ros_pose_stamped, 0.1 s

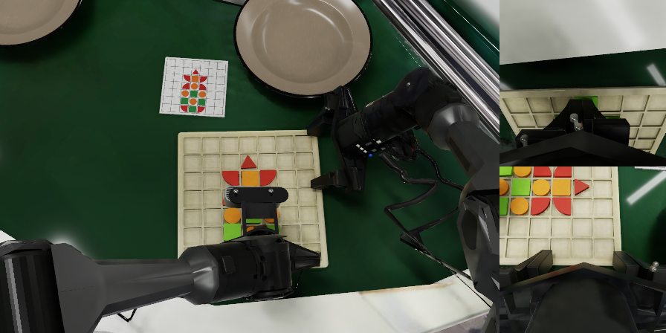R 360 -106 21, -8 50 -86, 99 17 0, 76. L 190 -30 23, 28 0 -96, -11 99 -3, 0. Camera -7 -1 865, 37 0 -93, 12 -99 5
right_pose: {position: {x: 0.3598, y: -0.1058, z: 0.0207}, orientation: {x: -0.621, y: -0.738, z: -0.170, w: 0.200}}
right_gripper: {position: 0.0763}
left_pose: {position: {x: 0.1897, y: -0.0300, z: 0.0226}, orientation: {x: -0.058, y: 0.988, z: -0.009, w: 0.140}}
left_gripper: {position: 0.0000}

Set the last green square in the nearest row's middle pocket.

right_pose: {position: {x: 0.3533, y: -0.1076, z: 0.0039}, orientation: {x: -0.627, y: -0.736, z: -0.153, w: 0.207}}
right_gripper: {position: 0.0759}
left_pose: {position: {x: 0.1877, y: -0.0269, z: 0.0450}, orientation: {x: -0.066, y: 0.987, z: -0.034, w: 0.142}}
